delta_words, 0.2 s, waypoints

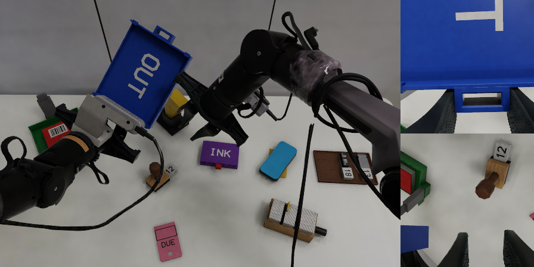R -17 491 375, -52 85 4, 70 45 -55, 24. L -162 490 401, 28 43 86, 85 30 -43, 36. Camera 688, 0 80 59, 100 0 0

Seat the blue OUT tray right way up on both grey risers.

R right 0 open 1 L left 7 up 29 away 15 tipnear 1 ccw 4 tipright 7 close 36
